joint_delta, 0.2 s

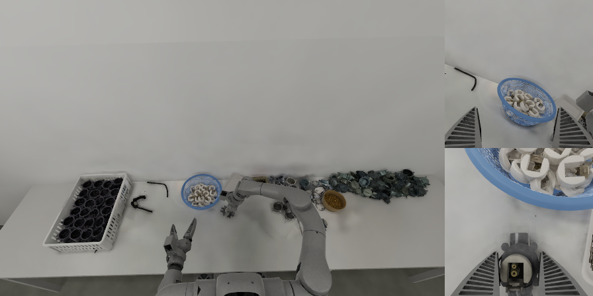R joints 16 -22 -107 -83 77 -55 11, 522 21 40, 10 25 -96, 93 -36 0, 63. L joints 141 -18 -9 -168 -18 31 -11, 361 255 243, 94 -1 -34, 12 -93 34, 119. Camera -79 40 1299, 68 0 -73, -2 -100 -2

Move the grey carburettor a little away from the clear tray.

R500499500499499501501491
